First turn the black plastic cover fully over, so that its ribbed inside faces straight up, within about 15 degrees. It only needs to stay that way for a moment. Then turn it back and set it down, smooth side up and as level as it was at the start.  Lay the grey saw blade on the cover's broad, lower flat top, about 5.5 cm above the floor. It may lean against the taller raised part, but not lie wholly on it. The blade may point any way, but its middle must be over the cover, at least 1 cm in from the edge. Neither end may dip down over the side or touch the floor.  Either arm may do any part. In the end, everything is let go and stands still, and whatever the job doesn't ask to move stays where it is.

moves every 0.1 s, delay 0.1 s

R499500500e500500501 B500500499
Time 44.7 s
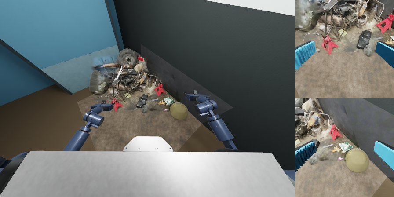C557 R608671374501566575600502496092e613632247 L403689357502569572600499499092e395635232 E500558

R494497502500501503500e500499504 L502499502
R490496504499502506500e502498507 L502498502
R487495504498503508500e503497510 L501499501
R484492505497504510500e504496513
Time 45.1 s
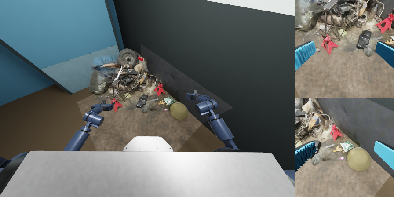C557 R607671374500567574599508493092e613631248 L403689357502569572600499499092e395635232 E500558

R481490505497504511500e505495515
R479489505496505513500e506494517
R477489503494506514500e506492519
R476488502493507515500e507491520
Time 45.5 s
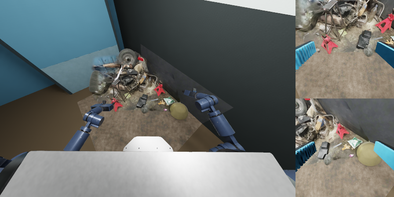C557 R600667375493571571595526483092e616629254 L403689357502569572600499499092e395635232 E500558

R475488500492508515500e508490521
R475489497491509515500e509488522
R475489494489509514500e509487522
R476490491488509513500e508486523
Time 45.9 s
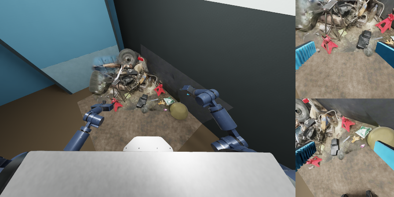C557 R590663374485577562583544466092e620625262 L403689357502569572600499499092e395635232 E500558

R478490488487510512500e509485522
R481491484486511511500e509484522
R484491482485511509500e509483521
R488492480485512507500e509482521
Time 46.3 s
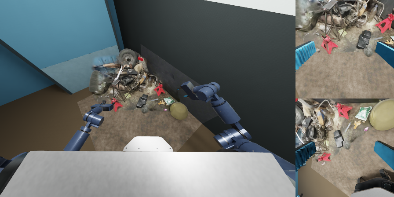C557 R582659368480585549566549443092e624618271 L403689357502569572600499499092e395635232 E500558

R492492478485513505500e509481519
R496494476485513503500e509481518
R499494475485513501500e508481517
R502494474485513500500e508481516
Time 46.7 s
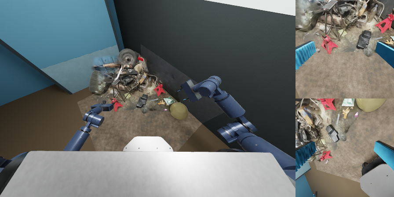C557 R579657358481593532548537420092e628611279 L403689357502569572600499499092e395635232 E500558

R506493474486513499500e508481514
R509493475488513497500e507482512
R510493477489512496500e506483512
R511494478490511495500e505484511
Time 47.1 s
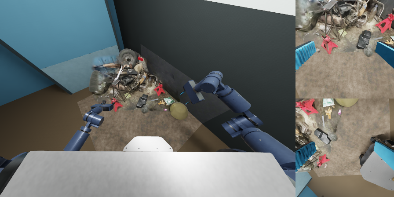C557 R582654347488598516530519406092e631603284 L403689357502569572600499499092e395635232 E500558

R511494480491510495500e504485509
R511494483492509495500e504487508
R510494486494508495500e503489507
R508495489496506496500e502491505
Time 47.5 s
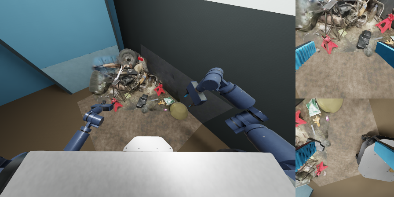C557 R586652339495600505517506402092e633598288 L403689357502569572600499499092e395635232 E500558

R506496492497504497500e502494503
R503498495498502498500e500496503
Re500498502
hold
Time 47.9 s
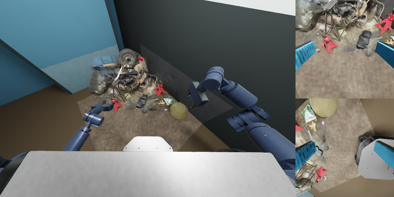C557 R589651335500600500510500400092e634596289 L403689357502569572600499499092e395635232 E500558

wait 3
L500499500e498500499
L498499498502499497500e493499494
L496499494504498494500e485498487
L496498490506498492500e477496481
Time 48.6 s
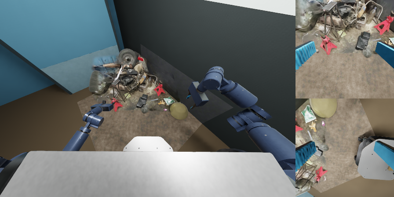C557 R589651335500600500510500400092e634595289 L403688357503567574600495500092e393634230 E500558

L497497486506498489500e472493476
L501495481506499486500e467490474
L505493477506501483500e463486472
L511492471505503481500e461482472
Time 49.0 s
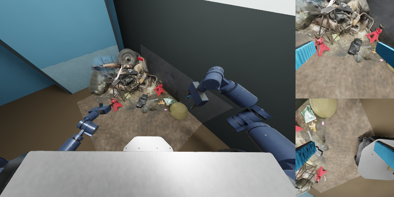C557 R589651335500600500510500400092e634595289 L402686351513558580597476501092e381631221 E500558

L517489466503503478500e461479473
L523487461500505477500e461476475
L526485457498507476500e462473479
L528483454496507474500e464472482
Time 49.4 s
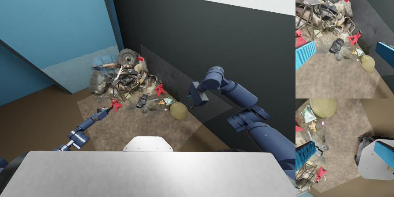C557 R589651335500600500510500400092e634595289 L410681337536547580583445495092e365622210 E500558

L528482453494507475500e468472486
L527482454493507478500e473474490
L524483458491506479500e477477493
L519485464492506482500e481481497
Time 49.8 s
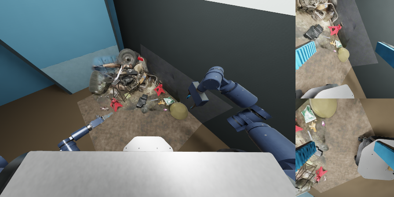C557 R589651335500600500510500400092e634595289 L422672318558537572557418496092e352611205 E500558

L514488473494505488500e486485498
L508493484496503493500e492491499
L503497494e497497500
hold
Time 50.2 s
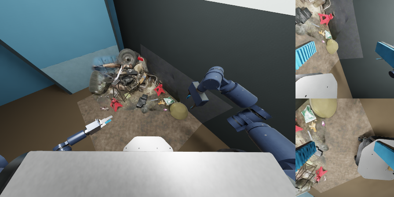C557 R589651335500600500510500400092e634595289 L427668309568532566543410500092e347606204 E500558

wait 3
B505501498
B510502496
B515503495
B518503495
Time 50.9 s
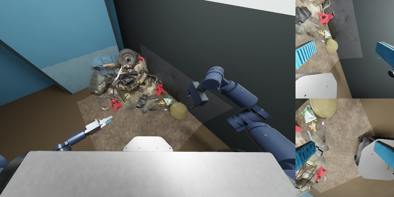C557 R589651335500600500510500400092e634595289 L427668309568532566543410500092e347606204 E500558

B520504494
B520504494
B520505494
B520505493
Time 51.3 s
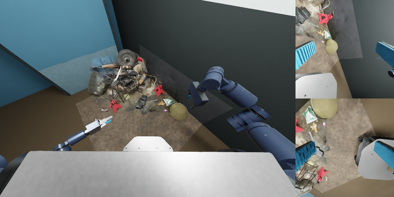C557 R589651335500600500510500400092e634595289 L427668309568532566543410500092e347606204 E500558

B520505494
B520505494
B520505494
B520505494
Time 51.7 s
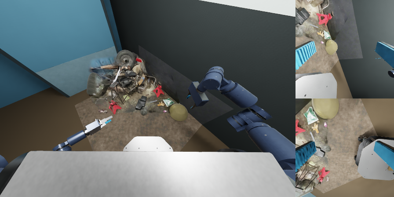C557 R589651335500600500510500400092e634595289 L427668309568532566543410500092e347606204 E500558

B519505493
B519505493
B519505493
B520505493
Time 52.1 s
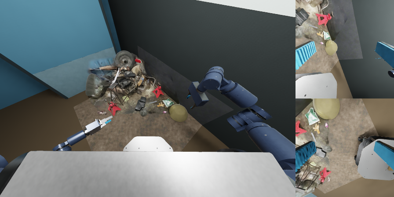C557 R589651335500600500510500400092e634595289 L427668309568532566543410500092e347606204 E500558

B520505494
B520505494
B520505494
B520505494
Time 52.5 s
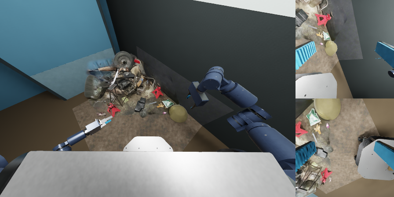C557 R589651335500600500510500400092e634595289 L427668309568532566543410500092e347606204 E500558

B520504494
B520504493
B520504493
B520505494
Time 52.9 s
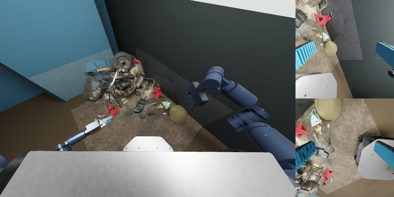C557 R589651335500600500510500400092e634595289 L427668309568532566543410500092e347606204 E500558

B519505494
B519505493
B519505493
B520505494
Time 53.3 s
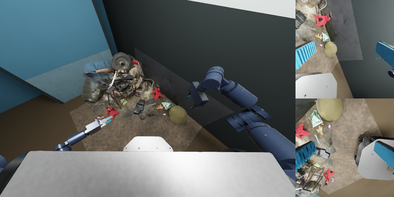C557 R589651335500600500510500400092e634595289 L427668309568532566543410500092e347606204 E500558

B520505494
B520505494
B520505494
B520505493
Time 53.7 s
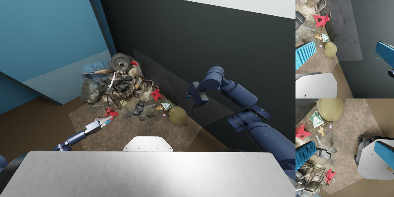C557 R589651335500600500510500400092e634595289 L427668309568532566543410500092e347606204 E500558

B520505493
B520505493
B519505493
B519505494
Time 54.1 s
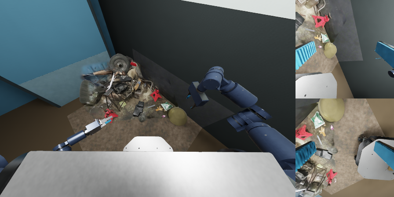C557 R589651335500600500510500400092e634595289 L427668309568532566543410500092e347606204 E500558

B519505494
B519505494
B520505494
B520505494
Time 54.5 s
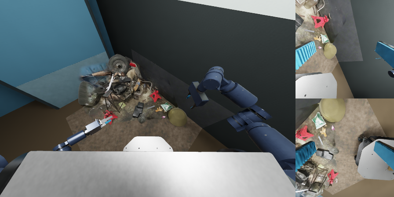C557 R589651335500600500510500400092e634595289 L427668309568532566543410500092e347606204 E500558

B520505494
B520505493
B520505493
B520504493
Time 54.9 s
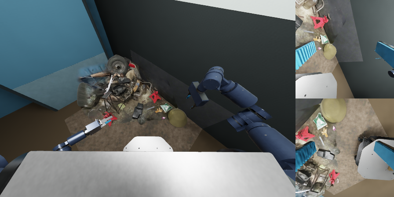C557 R589651335500600500510500400092e634595289 L427668309568532566543410500092e347606204 E500558

B520504494
B519505494
B519505494
B519505494
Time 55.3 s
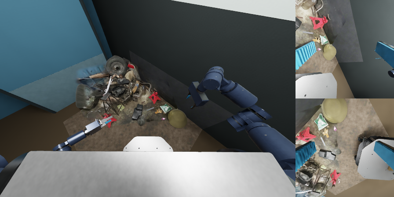C557 R589651335500600500510500400092e634595289 L427668309568532566543410500092e347606204 E500558

B519505493
B520505493
B520505493
B520505494
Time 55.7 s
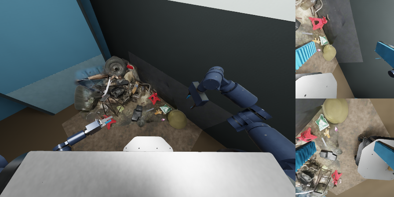C557 R589651335500600500510500400092e634595289 L427668309568532566543410500092e347606204 E500558

B520505494
B520505494
B519505494
B519505493
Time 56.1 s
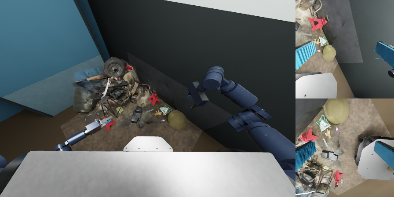C557 R589651335500600500510500400092e634595289 L427668309568532566543410500092e347606204 E500558

B519505493
B520505493
B520505494
B520505494
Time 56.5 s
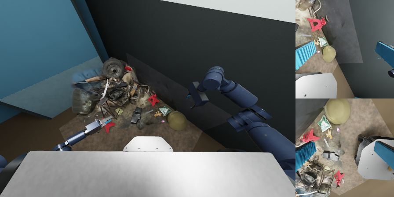C557 R589651335500600500510500400092e634595289 L427668309568532566543410500092e347606204 E500558

B520504494
B519504494
B519504493
B519504493
